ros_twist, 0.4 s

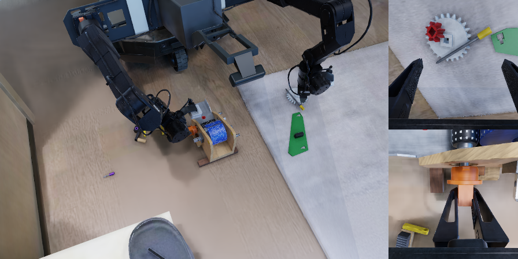R 225 -110 87, -1 50 -87, 100 -1 -2, 15. L 253 394 122, -8 32 -95, 82 -51 -24, 92. Camera 806 -337 1129, -47 20 -86, 39 92 0

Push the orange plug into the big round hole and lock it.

right_twist: {linear: {x: -0.003, y: 0.000, z: -0.004}, angular: {x: 0.02, y: 0.00, z: 0.02}}
right_gripper: {position: 0.000}
left_twist: {linear: {x: 0.000, y: 0.000, z: 0.000}, angular: {x: 0.00, y: 0.00, z: 0.00}}
left_gripper: {position: 0.093}
